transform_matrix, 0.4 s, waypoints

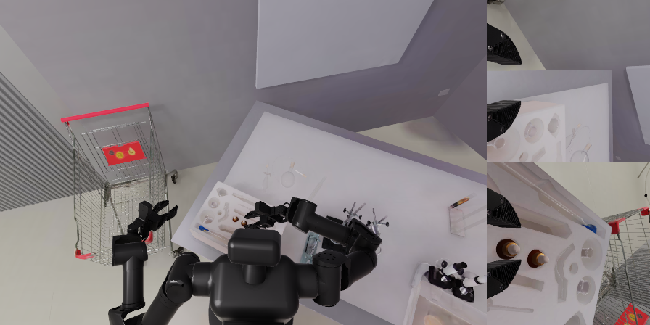R 322 27 201, 6 73 -68, 100 -9 -1, 40. L 365 396 297, 75 -40 -52, -47 -88 1, 45. Camera -127 19 1478, 53 2 -85, 2 -100 -1
right matrix: 0.065 0.996 0.059 0.322 0.674 -0.087 0.733 0.027 0.736 -0.008 -0.677 0.201; gripper: 0.040
left matrix: 0.462 -0.470 0.752 0.365 -0.242 -0.882 -0.404 0.396 0.853 0.005 -0.522 0.297; gripper: 0.045

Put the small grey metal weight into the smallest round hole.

right matrix: 0.090 0.991 0.099 0.251 0.642 -0.133 0.755 -0.120 0.761 -0.004 -0.648 0.209; gripper: 0.041
left matrix: 0.462 -0.471 0.752 0.365 -0.242 -0.882 -0.404 0.396 0.853 0.005 -0.521 0.297; gripper: 0.046
